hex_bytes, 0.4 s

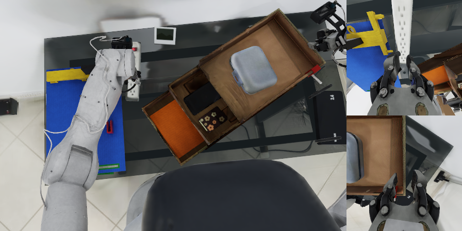R 492 865 443, -27 88 39, 82 0 57, 39. L -161 963 349, 1 98 19, 100 -1 0, 14. Camera 1056, 0 98 20, 100 0 0

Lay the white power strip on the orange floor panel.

800800800800800800A9C7FA80D80E7FC7FB819E2E
